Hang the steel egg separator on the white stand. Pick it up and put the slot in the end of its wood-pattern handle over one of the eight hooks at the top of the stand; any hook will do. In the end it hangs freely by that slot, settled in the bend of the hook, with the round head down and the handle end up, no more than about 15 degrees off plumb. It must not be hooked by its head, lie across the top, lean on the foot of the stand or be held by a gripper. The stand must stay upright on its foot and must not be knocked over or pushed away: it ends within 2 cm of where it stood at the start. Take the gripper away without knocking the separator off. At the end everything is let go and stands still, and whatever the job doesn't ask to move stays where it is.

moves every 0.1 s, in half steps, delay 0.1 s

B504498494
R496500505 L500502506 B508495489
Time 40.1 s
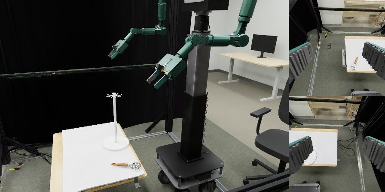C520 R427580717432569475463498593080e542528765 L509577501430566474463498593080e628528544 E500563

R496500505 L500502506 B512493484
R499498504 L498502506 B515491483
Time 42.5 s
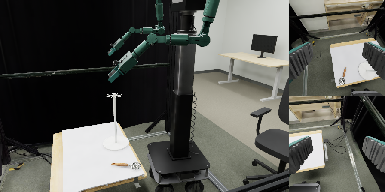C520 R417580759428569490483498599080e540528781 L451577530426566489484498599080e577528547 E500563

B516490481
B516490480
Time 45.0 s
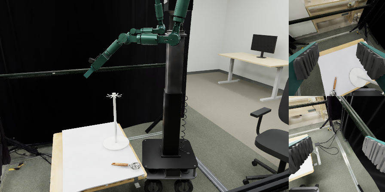C520 R415583791424565502500497600080e542528794 L416581559429570501499498600053e540528556 E500563

R500524500500500508500 L508526500500500490495
R500524500500500508500 L508526500500500490500
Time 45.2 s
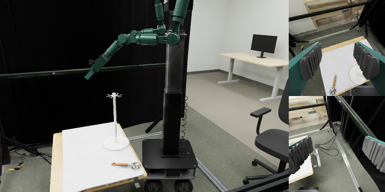C520 R415585791423564502500497600080e543528794 L416583559431572501499498600050e539528556 E500563

R502524498500500508500 L508528500500500490500
R500516498 L506520500500500492500
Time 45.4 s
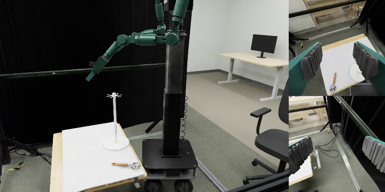C520 R415587791421561502500498600080e544528794 L417586559433575501499498600049e538528556 E500563

R500518500500500506500 L506520500498502492500
R500520500500500508500 L508524500498502492500
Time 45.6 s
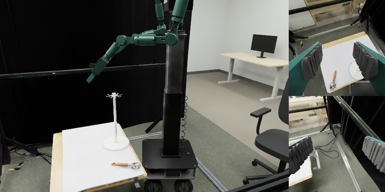C520 R415589791419559502500498600080e544528795 L418589559436577501500498600049e536528556 E500563

R502524500500500508500 L508526500500502492500
R500522500500500508500 L508526500500502490500
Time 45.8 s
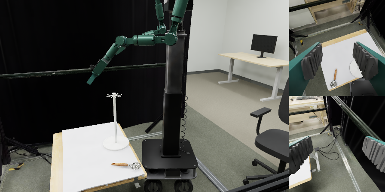C520 R415591791418557502500498600080e544528796 L419591559438579501500498600049e536528556 E500563

R500524500500498508500 L508526500500502490500
R500522500500498508500 L508528500500502490500
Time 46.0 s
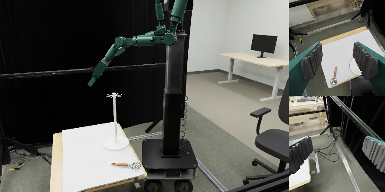C520 R416595791416554501500497600080e544527799 L420595559442581502501498600049e534528555 E500563

R498522502500500508500 L510528500500502490500
R498516500498500506500 L506518500500500494500
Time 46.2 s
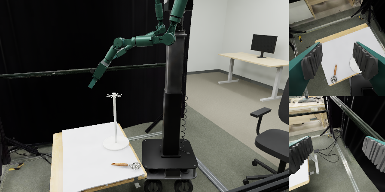C520 R416597791415553501500497600080e543527800 L421597559444583502501498600049e533527555 E500563

R498514500498500506500 L504518500500500494500
R500518500500500508500 L508524500500502490500
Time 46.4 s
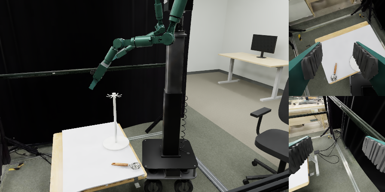C520 R416599791414551501500498600080e542526802 L421599559446584502501498600049e532527555 E500563

R500524498500500508500 L508526500498502490500
R500522500500500508500 L508526500498502490500
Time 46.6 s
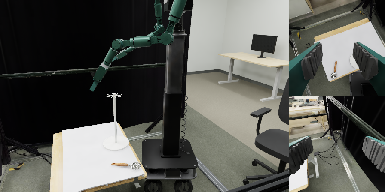C520 R416601791412548501500498600080e540526803 L422602559449586502502498600049e530527555 E500563

R498520500500500510500 L508526500500502490500
R498522500500500508500 L508526500500502490500
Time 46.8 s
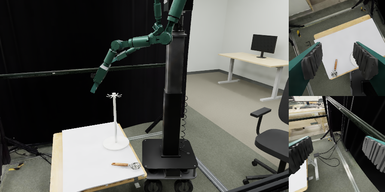C520 R416604791411545501501499600080e538526803 L423605559453588502503499600049e528527555 E500563

R498522498500500508500 L508526500500502490500
R498514498500500506500 L506518500500502494500
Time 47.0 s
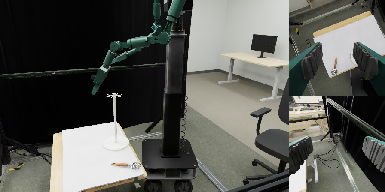C520 R416606791410543501501499600080e535525803 L424608559456590503503499600049e526526555 E500563

R498514498500498506500 L506518500500502494500
R498518500500500508500 L508524500498502492500
